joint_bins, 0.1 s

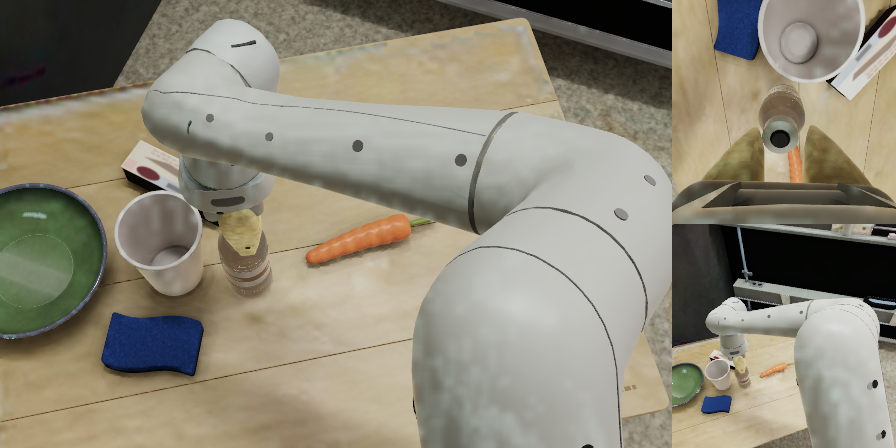R joints 19 40 43 78 -24 70 -39, 567 170 159, 0 0 -100, 97 25 0, 48. Camera 155 23 1071, 42 4 -91, 9 -100 0

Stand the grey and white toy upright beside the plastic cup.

128 127 128 127 128 128 128 84
